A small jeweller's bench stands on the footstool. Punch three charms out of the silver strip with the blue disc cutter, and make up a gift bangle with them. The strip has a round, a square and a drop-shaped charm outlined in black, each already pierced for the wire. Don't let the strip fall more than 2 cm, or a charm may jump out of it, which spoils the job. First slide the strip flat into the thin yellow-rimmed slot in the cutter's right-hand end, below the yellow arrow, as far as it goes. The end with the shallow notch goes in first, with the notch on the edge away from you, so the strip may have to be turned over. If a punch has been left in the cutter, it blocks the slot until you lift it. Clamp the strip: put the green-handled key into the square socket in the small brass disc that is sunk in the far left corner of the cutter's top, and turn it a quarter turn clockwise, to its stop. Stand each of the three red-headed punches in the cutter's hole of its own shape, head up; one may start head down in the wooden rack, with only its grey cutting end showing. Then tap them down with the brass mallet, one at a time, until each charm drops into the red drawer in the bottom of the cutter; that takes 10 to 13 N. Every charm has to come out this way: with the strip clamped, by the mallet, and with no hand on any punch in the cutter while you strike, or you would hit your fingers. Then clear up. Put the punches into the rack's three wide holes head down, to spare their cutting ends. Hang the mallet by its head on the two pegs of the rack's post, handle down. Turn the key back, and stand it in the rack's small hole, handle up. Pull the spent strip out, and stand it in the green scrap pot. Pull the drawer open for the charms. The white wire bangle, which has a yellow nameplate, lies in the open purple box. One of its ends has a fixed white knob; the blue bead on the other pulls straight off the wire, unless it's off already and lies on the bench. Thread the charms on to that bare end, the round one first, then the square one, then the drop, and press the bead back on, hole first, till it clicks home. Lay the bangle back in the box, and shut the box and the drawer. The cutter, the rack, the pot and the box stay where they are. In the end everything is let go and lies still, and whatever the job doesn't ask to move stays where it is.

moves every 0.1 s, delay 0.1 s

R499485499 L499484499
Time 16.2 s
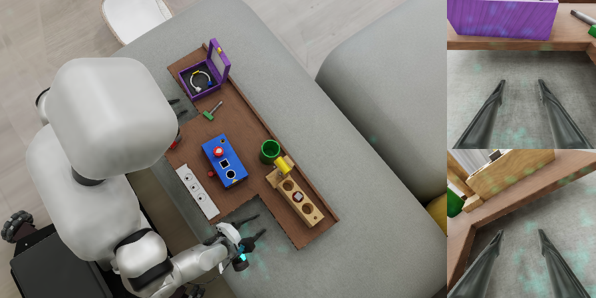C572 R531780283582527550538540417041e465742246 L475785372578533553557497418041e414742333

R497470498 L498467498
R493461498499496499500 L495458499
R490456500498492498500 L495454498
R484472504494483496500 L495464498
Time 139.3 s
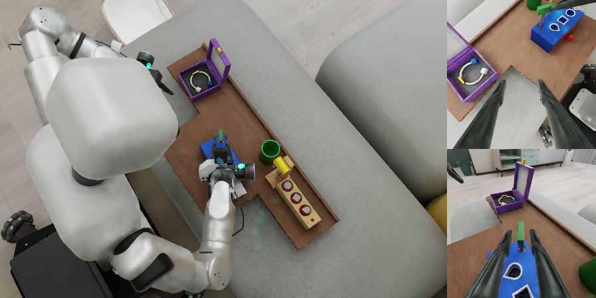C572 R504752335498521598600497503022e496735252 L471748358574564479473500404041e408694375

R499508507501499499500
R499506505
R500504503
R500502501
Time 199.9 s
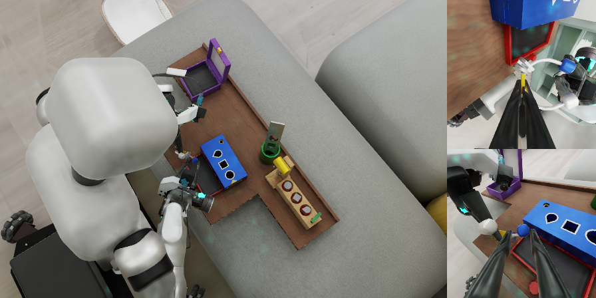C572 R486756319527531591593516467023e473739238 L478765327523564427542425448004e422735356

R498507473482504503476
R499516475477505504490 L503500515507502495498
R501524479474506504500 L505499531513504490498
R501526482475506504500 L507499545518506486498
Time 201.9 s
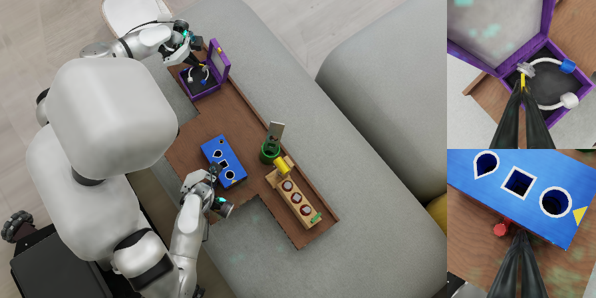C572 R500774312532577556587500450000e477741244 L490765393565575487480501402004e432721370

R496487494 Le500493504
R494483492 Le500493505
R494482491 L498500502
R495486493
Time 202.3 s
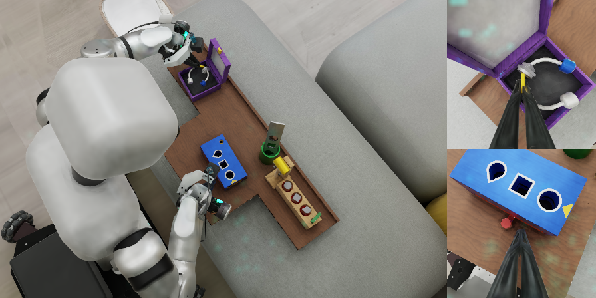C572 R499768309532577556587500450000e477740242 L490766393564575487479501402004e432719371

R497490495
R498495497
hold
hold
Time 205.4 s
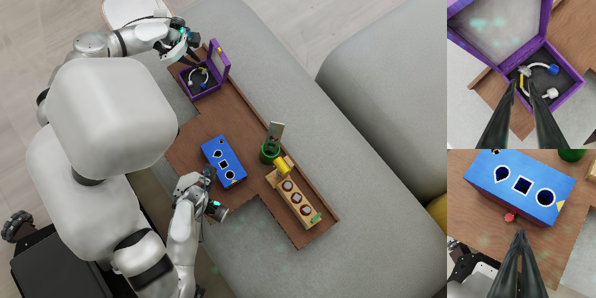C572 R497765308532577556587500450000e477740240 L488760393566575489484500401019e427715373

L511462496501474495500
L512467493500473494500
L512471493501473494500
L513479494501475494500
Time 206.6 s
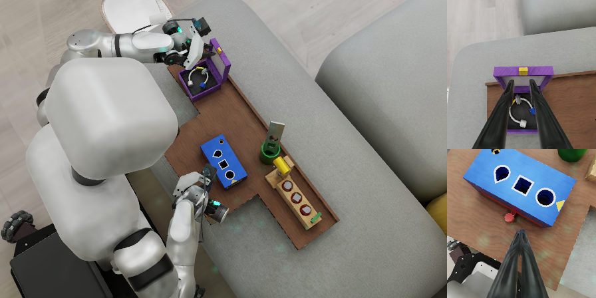C572 R497765308532577556587500450000e477740240 L499740392568563537548500412021e426714374

L504506501
L509510504
L509509504499501501500
L508508504
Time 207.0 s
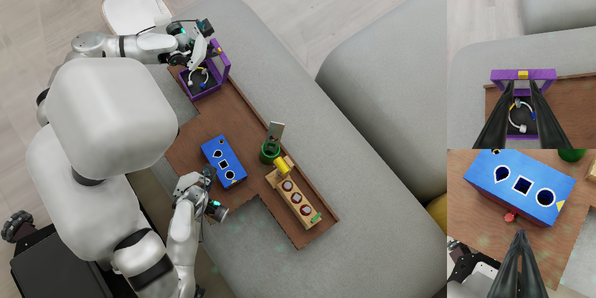C572 R497765308532577556587500450000e477740240 L501743393568564536547500412021e428715373

L506506503
L504504501
L502501501
hold
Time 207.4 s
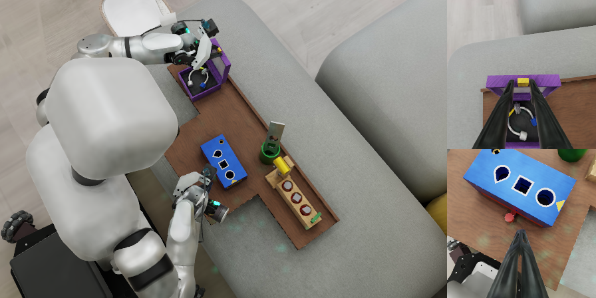C572 R497765308532577556587500450000e477740240 L503745394568564536547500412021e431716372

L500500500500500500495
L500501500500500500495
L500501500500500500495
L500501499500500500495
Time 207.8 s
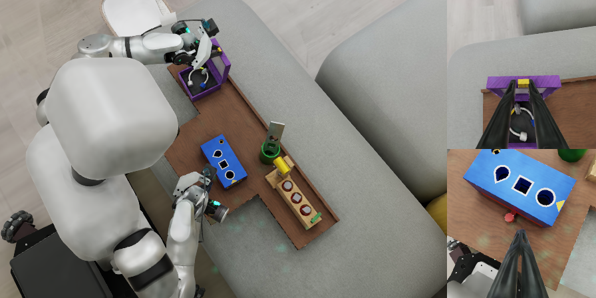C572 R497765308532577556587500450000e477740240 L503745394568564536547500412017e431716372

L500500499500500500495
L500500500500500500495
L500500500500500500495
L500500500500500500495
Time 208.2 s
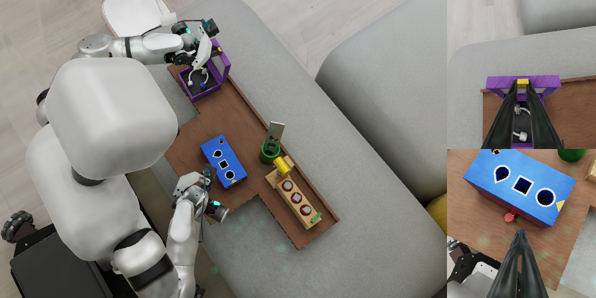C572 R497765308532577556587500450000e477740240 L503745394568564536547500412012e431716372

L500500500500500500495
L492499496501500499508
L484498491502500497500
L476501488502500496500
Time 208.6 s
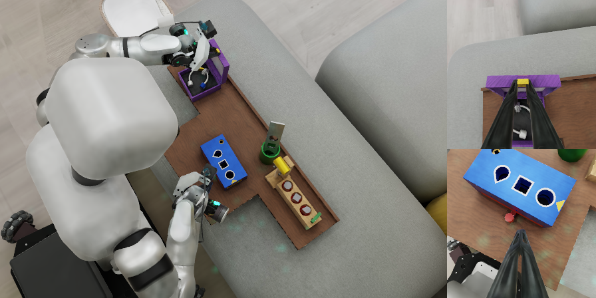C572 R497765308532577556587500450000e477740240 L501744393569563537547500412012e428716373

L472504486502500496500
L471509486502500496500
L471513486502500496500e470505492
L473518487502500496500e474508489
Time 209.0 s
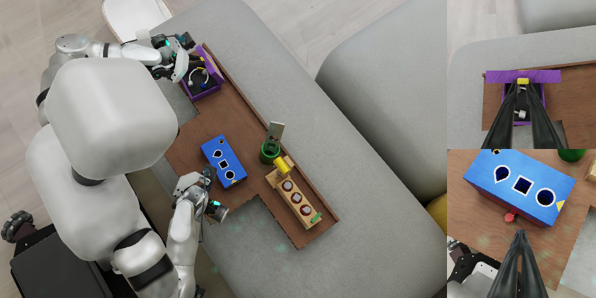C572 R497765308532577556587500450000e477740240 L490746387573556539547500412012e416716372

L475522488502499496500
L478526490502499497500
L481528491502500496500
L485531493502500496500
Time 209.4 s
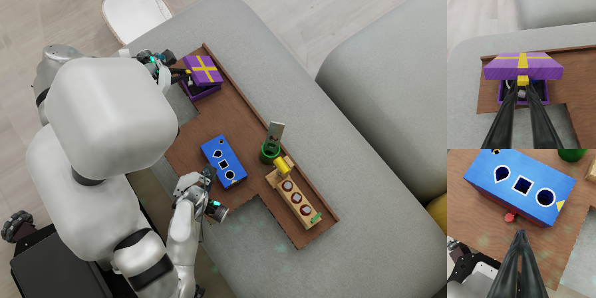C572 R497765308532577556587500450000e477740240 L481755382578548541547500412012e408720367

L489533495502500497500
L494523497
L497514498501499499500e499511489
L498508499e499509491
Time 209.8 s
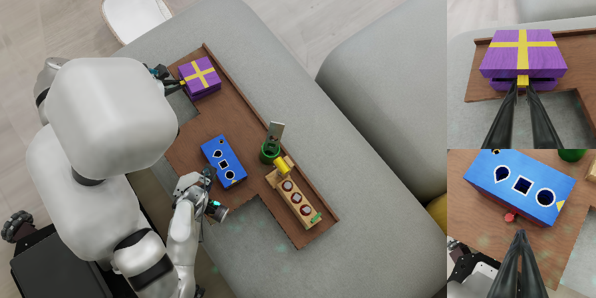C572 R497765308532577556587500450000e477740240 L477766380580543542547500412012e407725363

L499505500
L499502501
hold
hold
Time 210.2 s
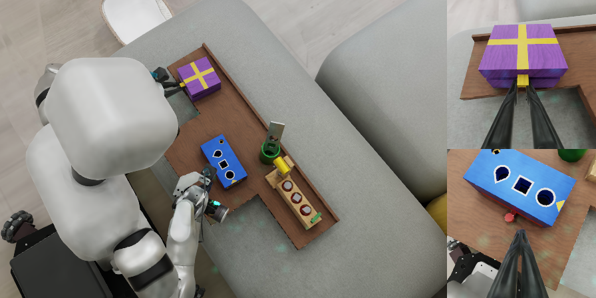C572 R497765308532577556587500450000e477740240 L477767380580543543547500412012e407727361

hold
R499493498500500500540 L500500501500500500530
R498486496500500500540 L500500501500500500530
R498486496500500500529 L500500500500500500517
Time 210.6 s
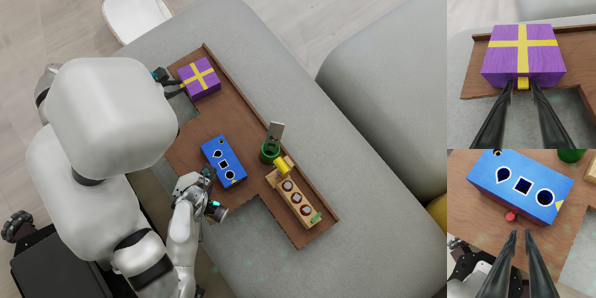C572 R497763307532577556587500450021e477740240 L477768380580543543547500412031e406727361

R499489496500500500509
R500494498 L495494498
L490487495
L487484493
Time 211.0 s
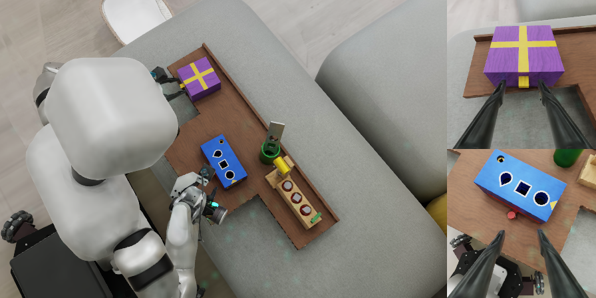C572 R496759306532577555587500450039e478739239 L476766379580543543547500412041e405726361

L486483492
L489487494e486491498
L492491495e489496496
L496496496
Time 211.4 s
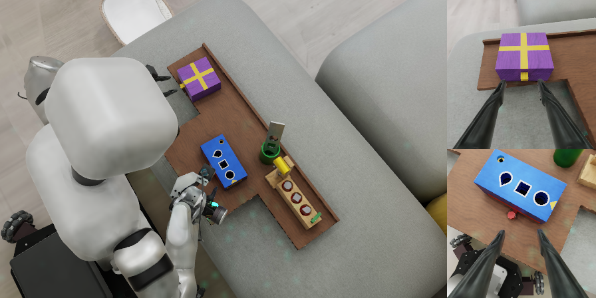C572 R496759306532577555587500450039e478739239 L471759377580543543547500412041e399721362

hold
hold
hold
hold
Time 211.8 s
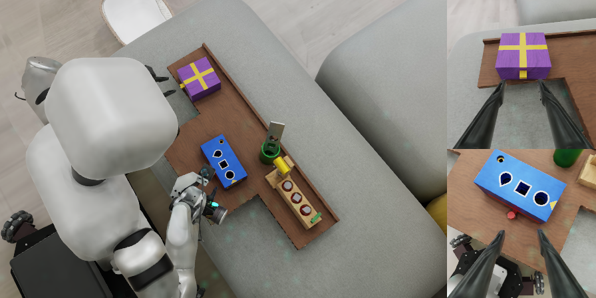C572 R496759306532577555587500450039e478739239 L470759376580543543547500412041e398720361

hold
hold
hold
hold
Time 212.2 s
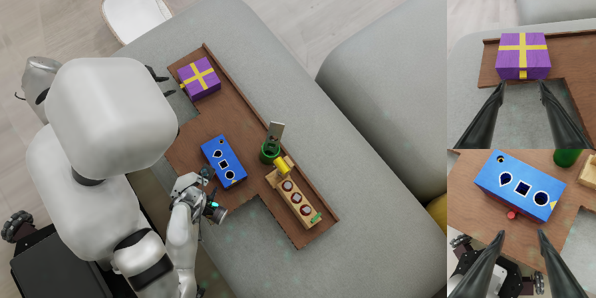C572 R496759306532577555587500450039e478739239 L470759376580543543547500412041e398720361

hold
hold
hold
hold
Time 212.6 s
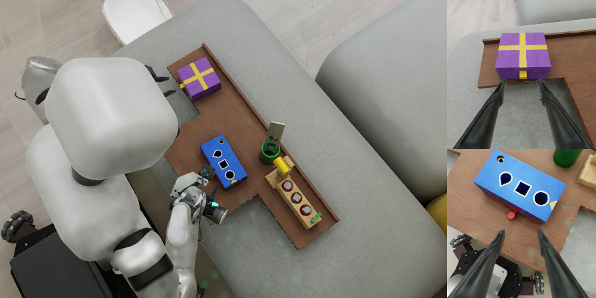C572 R496759306532577555587500450039e478739239 L470759376580543543547500412041e398720361

hold
hold
hold
hold
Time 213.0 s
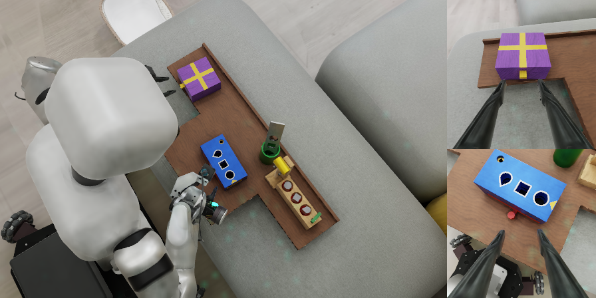C572 R496759306532577555587500450039e478739239 L470759376580543543547500412041e398720361

done
